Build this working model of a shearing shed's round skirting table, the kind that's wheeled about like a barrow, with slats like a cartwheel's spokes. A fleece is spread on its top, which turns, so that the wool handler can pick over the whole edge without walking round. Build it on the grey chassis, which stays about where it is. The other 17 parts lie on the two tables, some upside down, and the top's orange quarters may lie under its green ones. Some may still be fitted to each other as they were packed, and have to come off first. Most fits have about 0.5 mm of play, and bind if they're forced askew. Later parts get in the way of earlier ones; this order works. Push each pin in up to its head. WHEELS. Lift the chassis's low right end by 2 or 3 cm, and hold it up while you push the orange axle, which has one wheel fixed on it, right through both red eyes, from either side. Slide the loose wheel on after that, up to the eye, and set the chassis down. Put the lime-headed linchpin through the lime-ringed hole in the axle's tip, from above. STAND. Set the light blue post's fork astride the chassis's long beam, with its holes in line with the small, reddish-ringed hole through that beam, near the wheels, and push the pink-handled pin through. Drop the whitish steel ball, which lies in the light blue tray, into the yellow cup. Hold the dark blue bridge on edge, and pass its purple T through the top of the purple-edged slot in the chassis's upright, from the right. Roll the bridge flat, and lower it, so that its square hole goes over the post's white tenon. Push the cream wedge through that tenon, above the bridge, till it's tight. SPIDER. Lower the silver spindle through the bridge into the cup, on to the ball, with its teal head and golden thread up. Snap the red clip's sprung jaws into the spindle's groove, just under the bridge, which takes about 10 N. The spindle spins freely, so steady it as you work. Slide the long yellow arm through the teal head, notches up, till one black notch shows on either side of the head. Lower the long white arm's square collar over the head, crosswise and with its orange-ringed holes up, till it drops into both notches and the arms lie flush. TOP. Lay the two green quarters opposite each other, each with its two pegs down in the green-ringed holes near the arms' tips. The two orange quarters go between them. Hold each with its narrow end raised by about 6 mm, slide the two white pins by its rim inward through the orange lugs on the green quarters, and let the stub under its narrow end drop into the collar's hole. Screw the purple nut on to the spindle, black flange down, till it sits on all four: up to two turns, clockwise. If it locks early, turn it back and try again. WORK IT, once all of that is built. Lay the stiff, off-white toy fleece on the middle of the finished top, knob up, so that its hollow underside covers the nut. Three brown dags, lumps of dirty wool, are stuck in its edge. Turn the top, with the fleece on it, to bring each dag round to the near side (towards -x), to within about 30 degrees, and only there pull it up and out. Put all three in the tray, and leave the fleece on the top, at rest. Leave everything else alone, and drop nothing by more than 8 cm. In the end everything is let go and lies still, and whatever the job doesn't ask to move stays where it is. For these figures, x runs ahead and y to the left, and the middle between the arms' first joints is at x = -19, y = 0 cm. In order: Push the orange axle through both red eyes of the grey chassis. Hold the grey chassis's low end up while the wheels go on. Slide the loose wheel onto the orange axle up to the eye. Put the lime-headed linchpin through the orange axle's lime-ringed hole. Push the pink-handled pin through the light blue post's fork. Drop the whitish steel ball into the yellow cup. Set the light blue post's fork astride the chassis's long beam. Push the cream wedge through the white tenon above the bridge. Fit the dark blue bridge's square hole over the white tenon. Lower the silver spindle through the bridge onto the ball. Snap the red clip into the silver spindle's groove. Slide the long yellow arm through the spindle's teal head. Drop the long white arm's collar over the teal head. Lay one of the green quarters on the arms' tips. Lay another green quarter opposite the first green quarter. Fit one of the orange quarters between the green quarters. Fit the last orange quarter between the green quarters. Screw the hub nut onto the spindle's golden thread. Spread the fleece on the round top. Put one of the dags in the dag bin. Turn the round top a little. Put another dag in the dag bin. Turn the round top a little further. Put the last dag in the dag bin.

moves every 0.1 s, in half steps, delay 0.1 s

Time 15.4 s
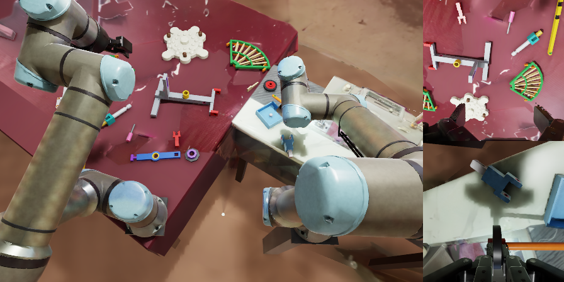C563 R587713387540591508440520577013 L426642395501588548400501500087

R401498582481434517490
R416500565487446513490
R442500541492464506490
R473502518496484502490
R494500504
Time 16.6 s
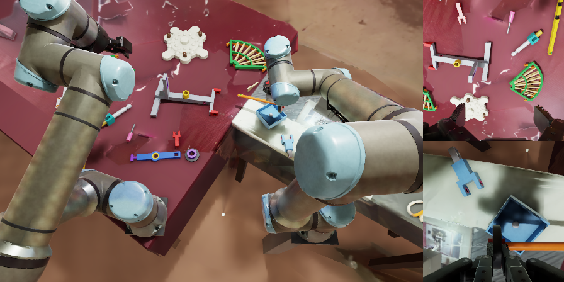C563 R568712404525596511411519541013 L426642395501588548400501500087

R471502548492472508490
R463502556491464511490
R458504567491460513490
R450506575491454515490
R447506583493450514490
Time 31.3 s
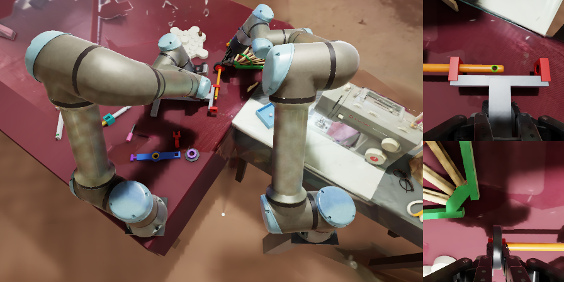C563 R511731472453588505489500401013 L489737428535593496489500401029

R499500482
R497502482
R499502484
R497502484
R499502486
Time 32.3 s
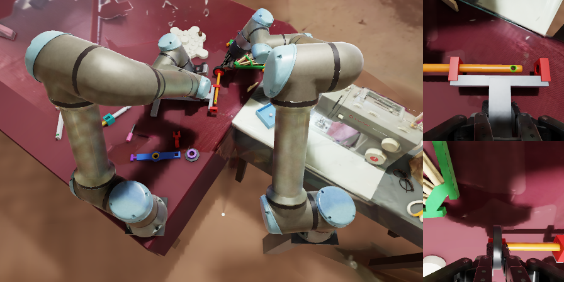C563 R510731465453588505489500401013 L489737428535593496489500401029

R500502494
R500502494
R500502494
R500502492
R500502494
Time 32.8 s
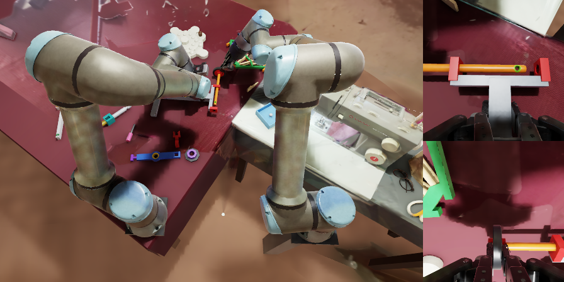C563 R510731464453588505489500401013 L489737428535593496489500401029

R500502494
R500502494
R500502492
R500502492
R500502492
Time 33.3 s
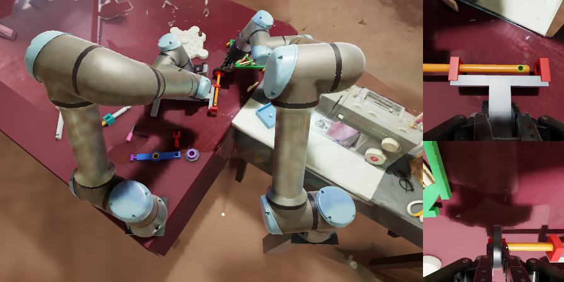C563 R510731463453588505488500401013 L489737428535593496489500401029

R500502494
R500502494
hold
hold
hold
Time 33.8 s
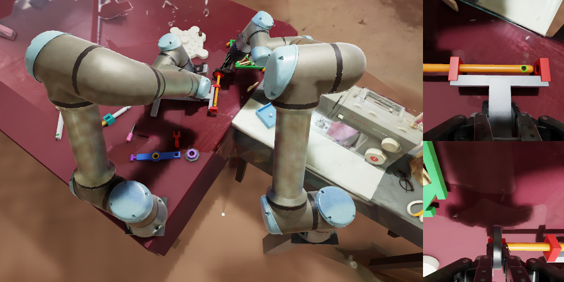C563 R509731462453588505488500401013 L489737428535593496489500401029

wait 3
R500502496
R500500494
R500500494
R500498494
R498498496
R498498494
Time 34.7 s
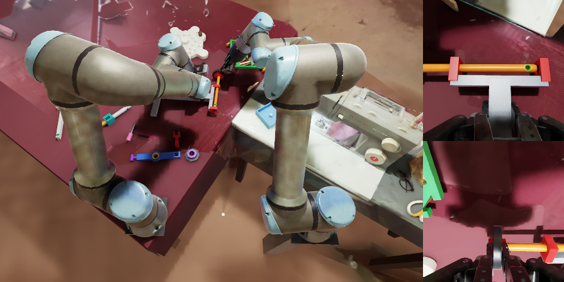C563 R509731461453588505489500401013 L489737428535593496489500401029

R498498496
R500498494
R499498490
R497500486
R497500480
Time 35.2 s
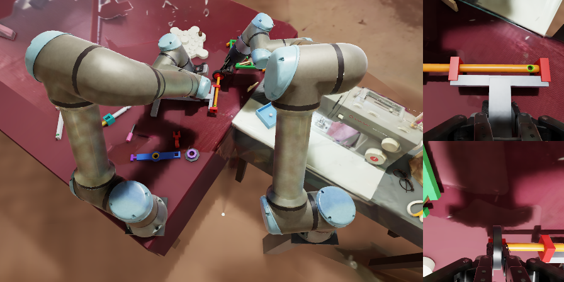C563 R509731459453588505488500401013 L489737428535593496489500401029

R495500476
R497500480
R497500484
R497500484
R497500480
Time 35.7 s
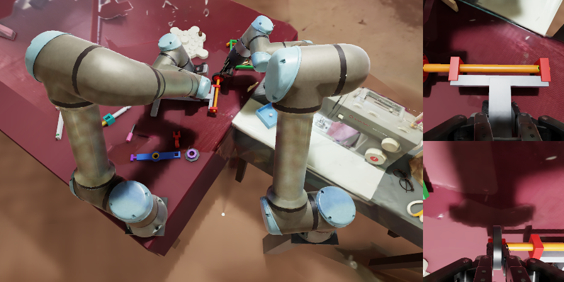C563 R509731455453588505488500401013 L489737428535593496489500401029

R497498480
R497500488
R497500488
R497500490
R497500486
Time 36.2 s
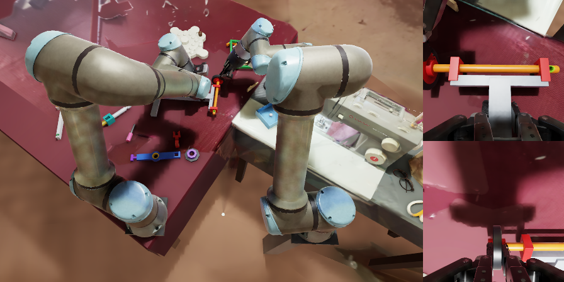C563 R508731452453588505488500401013 L489737428535593496489500401029

R497500488
R497500488
R497500490
R497500490
R498500492
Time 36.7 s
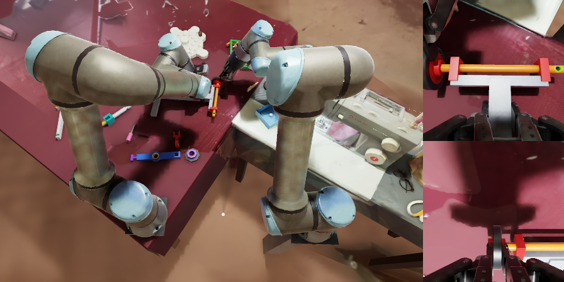C563 R508731449453588505488500401013 L489737428535593496489500401029

R498500492
R498500494
R498500494
R498500494
R498500492
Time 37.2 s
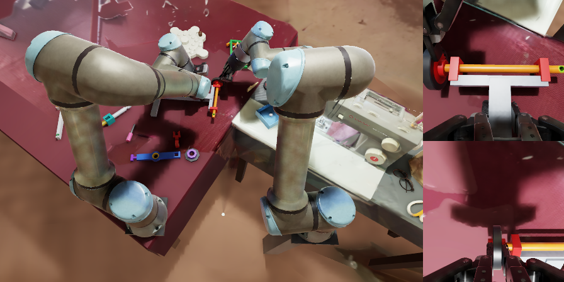C563 R508731448453588505488500401013 L489737428535593496489500401029

R498498492
R498498494
R498500494
R498500494
R498500494
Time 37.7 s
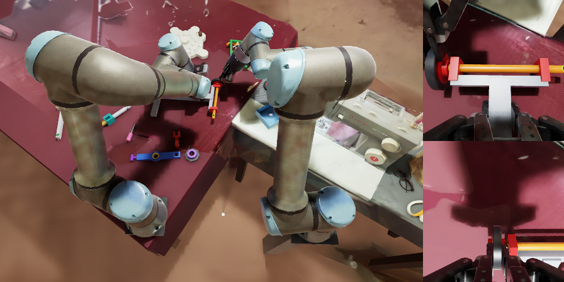C563 R508731447453588505488500401013 L489737428535593496489500401029

R498500496
R498500496
R498500496
hold
hold
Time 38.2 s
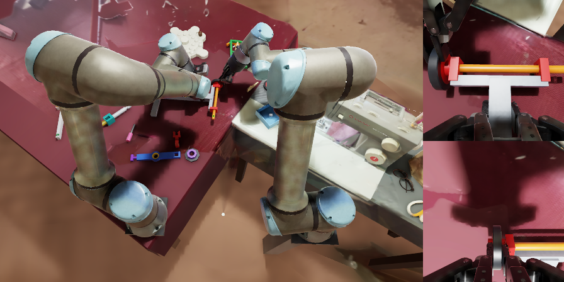C563 R508731446453588505488500401013 L489737428535593496489500401029

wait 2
R498500500498500500490
L502502500
R500502500498500502490 L502504500
R500504500 L502506500498500502490
R500506500498500504490 L502506500
R500508500 L502508500496500504490
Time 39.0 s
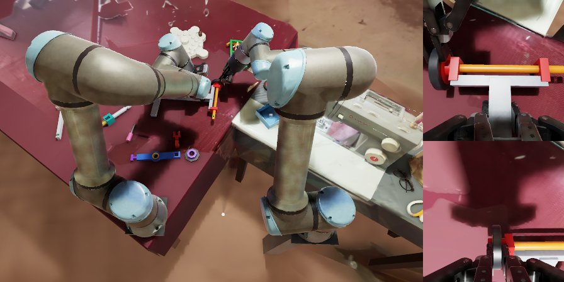C563 R508731446452588505488499401013 L489737428535594496489499401029

R502508500496500504490 L502506500
R502508500 L502506500
R502506500
R502506502498500502490
hold
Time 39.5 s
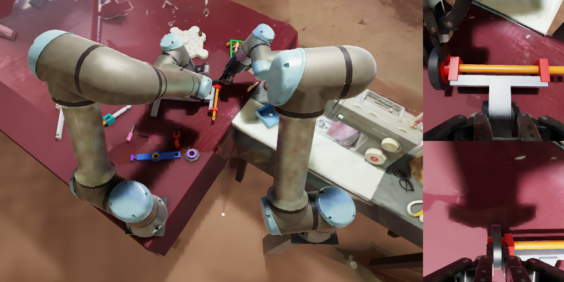C563 R508732446451587504488498401013 L489738428534594494489498401029

hold
R500502500498500500514
R500500502498500500508
R500500500500500500508
hold
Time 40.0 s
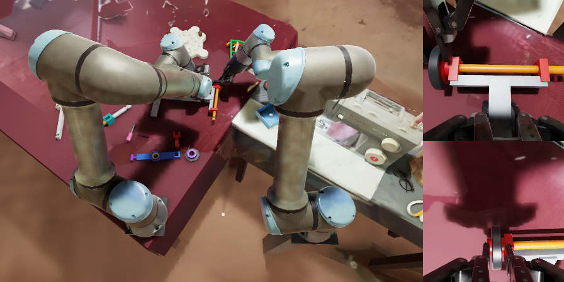C563 R508733446450587503489496401022 L489738428534594494489498401029

hold
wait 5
R504492502
R508486502
R514478501
R516474499
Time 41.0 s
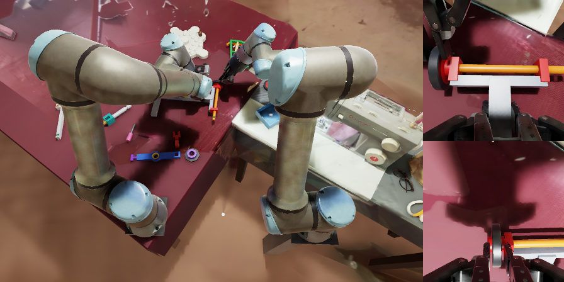C563 R509731446450587503489497401021 L489738428534594494489498401029

R516472499
R514476499
R510484499
R508486500500500500514
R506484500500500500514
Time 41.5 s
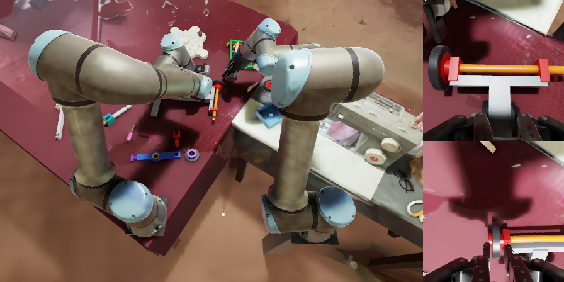C563 R512726446450587503489497401021 L489738428534594494489498401029

R506482502500500500513
R506482502
R506486500
R504488500500500500521
R502488500500500500521
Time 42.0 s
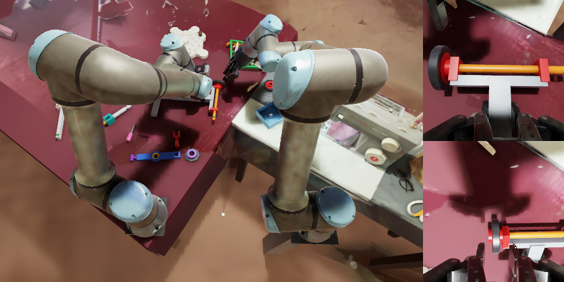C563 R513722446450587503489497401035 L489738428534594494489498401029

R500488500500500500519
R500488500500500500506
R500492500
R500492500500500500521
R500492500500500500521
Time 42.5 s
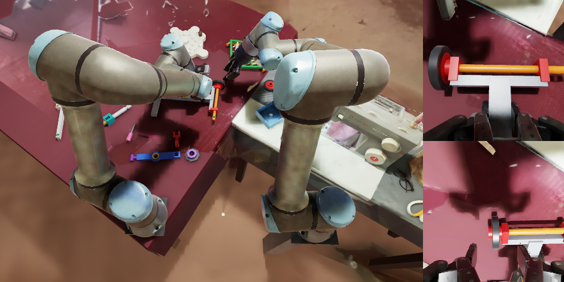C563 R513720446450587503489497401056 L489738428534594494489498401029

R500492500500500500520
R500494500500500500507
R500494500
R500494500
R500494500
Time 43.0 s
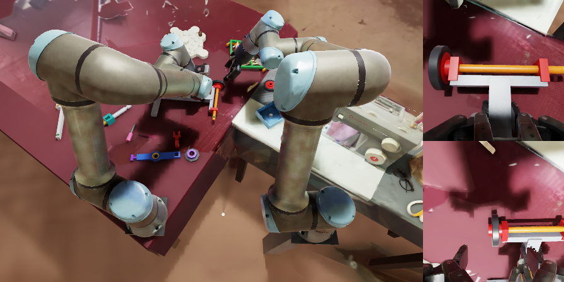C563 R513719446450587503489497401077 L489738428534594494489498401029

R500496500
R500496500
R500496500498500500510
R500494500498500500510
R500494500500500500509
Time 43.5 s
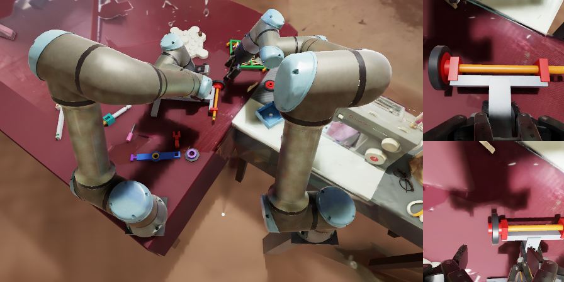C563 R513717446450587503489497401082 L489738428534594494489498401029

R500496500
R500494500
hold
hold
hold
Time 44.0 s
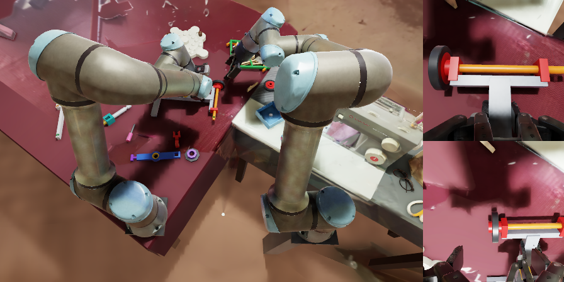C563 R513716446450587503489497401087 L489738428534594494489498401029

hold
R502502502
R508506508500494498500
R519512515498488496500
R531520522498482494500
R540526528498478494500
R548528531498472494500
R556532533496468492500
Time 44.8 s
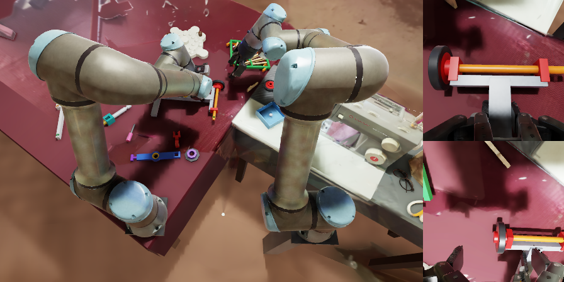C563 R518719450453588497500496400087 L489738428534594494489498401029

R566532532496462494500
R572534532494460494500
R576534530492456498500
R578534523490454501500
R581532517490450505500
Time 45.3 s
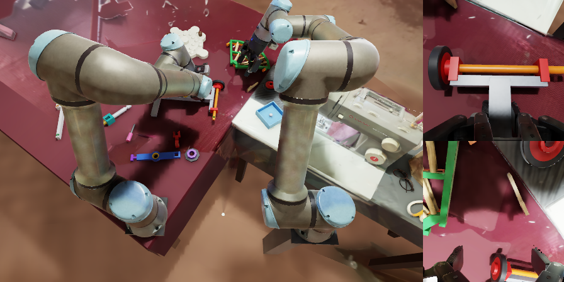C563 R533726457460589479530492405087 L489738428534594494489498401029

R583528513490450507500
R585524507489450511500
R582522501487452515500
R580518497487454517500
R574514494487456519500
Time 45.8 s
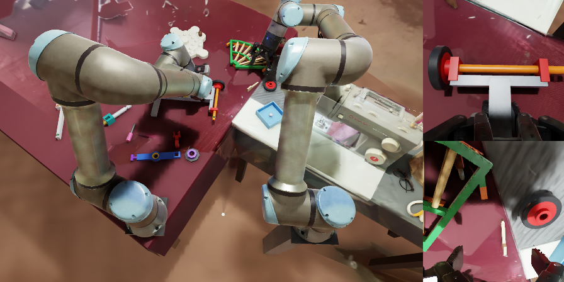C563 R552730459466584458565488425087 L489738428534594494489498401029

R570510490487460521500
R563508488487464523500
R557508487489468521500
R549506487491472519500
R539504488493478516500
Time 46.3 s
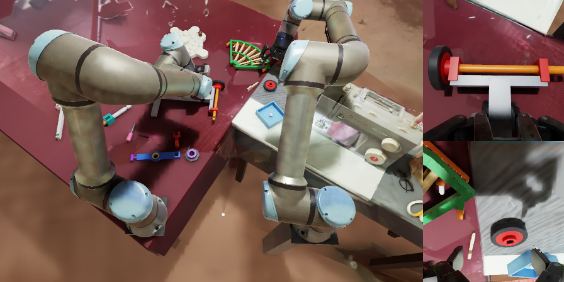C563 R566731457468574441585495448087 L489738428534594494489498401029

R530502492495486512500
R518502495496492508500
R508504498
R502504498
R500504500
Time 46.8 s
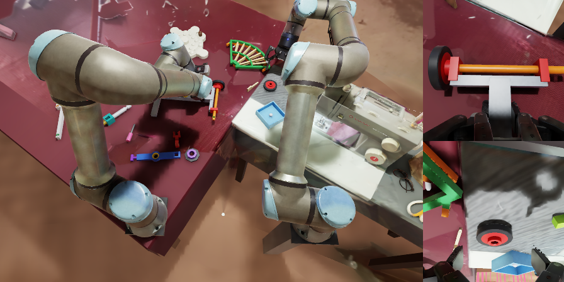C563 R571731456469570436590500456087 L489738428534594494489498401029

R500504500
R500504500
hold
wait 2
R498508494
R493514488
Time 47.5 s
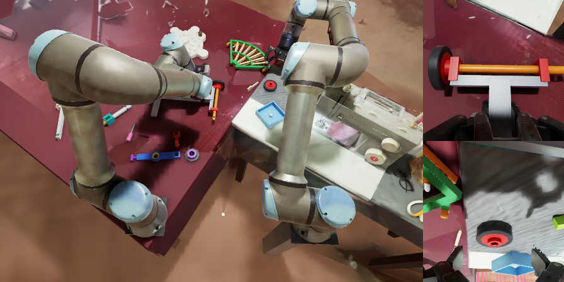C563 R571732455469570436590500456087 L489738428534594494489498401029

R489522483
R487518483
R485520481502498500500
R487518483
R487518481
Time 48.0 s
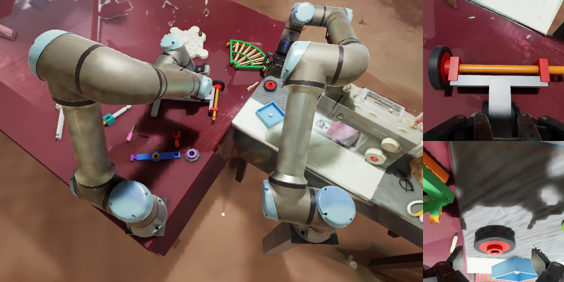C563 R569737452469570436590500456087 L489738428534594494489498401029

R487520481
R487518483
R489516485
R491512484
R491508488
